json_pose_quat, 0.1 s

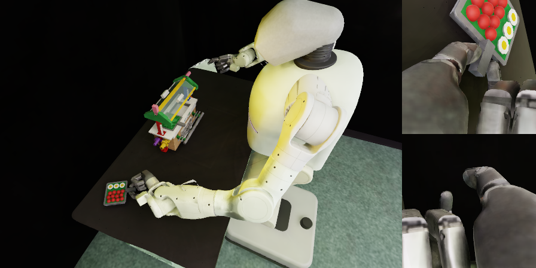R 488 -404 183, 84 54 -5, -32 58 75, 26, tips -32 -79 199, -28 -110 198, -15 -76 100, 4 -80 92, 22 -87 79. L 562 413 27, 82 39 -42, 46 -89 7, 17, tips -31 91 192, -31 115 191, -12 79 98, 5 80 91, 24 86 80. Camera 148 690 863, 22 -61 -76, -94 -34 0
{"right": {"position": [0.488, -0.404, 0.183], "rotation": [0.524, 0.102, 0.717, 0.447], "gripper": 0.026, "thumb": [-0.032, -0.079, 0.199], "index": [-0.028, -0.110, 0.198], "middle": [-0.015, -0.076, 0.100], "ring": [0.004, -0.080, 0.092], "little": [0.022, -0.087, 0.079]}, "left": {"position": [0.562, 0.413, 0.027], "rotation": [0.097, -0.814, -0.219, -0.529], "gripper": 0.017, "thumb": [-0.031, 0.091, 0.192], "index": [-0.031, 0.115, 0.191], "middle": [-0.012, 0.079, 0.098], "ring": [0.005, 0.080, 0.091], "little": [0.024, 0.086, 0.080]}}

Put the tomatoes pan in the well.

{"right": {"rotation": [0.524, 0.101, 0.718, 0.447], "gripper": 0.028, "index": [-0.027, -0.109, 0.198]}, "left": {"position": [0.563, 0.412, 0.027], "rotation": [0.096, -0.814, -0.218, -0.530], "gripper": 0.000, "thumb": [-0.030, 0.094, 0.190], "index": [-0.030, 0.113, 0.190]}}
